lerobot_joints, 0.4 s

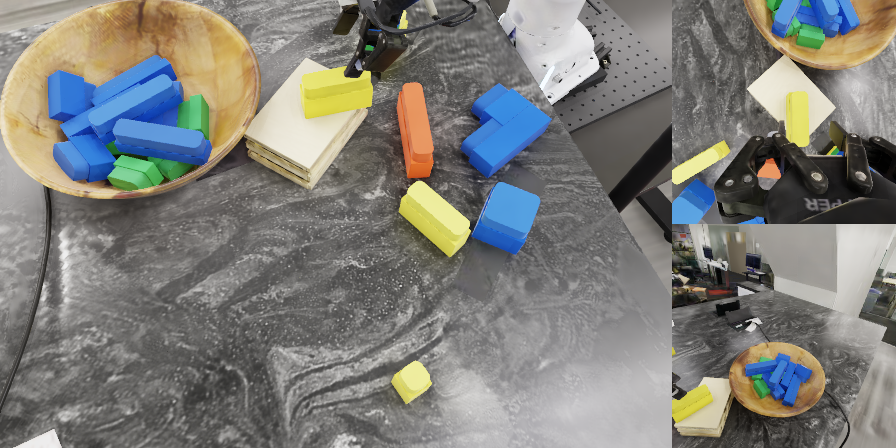R joints 6 -42 8 -161 -15 134 -145, 386 45 164, 33 -20 -92, -25 -96 12, 62. Camera 631 489 685, -21 -40 -89, -89 46 0
{"j1.pos": 6.3, "j2.pos": -42.0, "j3.pos": 8.4, "j4.pos": -160.9, "j5.pos": -15.3, "j6.pos": 134.3, "j7.pos": -145.2, "grip.pos": 70}

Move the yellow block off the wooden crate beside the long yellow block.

{"j1.pos": 7.4, "j2.pos": -43.4, "j3.pos": 6.7, "j4.pos": -160.7, "j5.pos": -14.7, "j6.pos": 133.4, "j7.pos": -146.6, "grip.pos": 70}
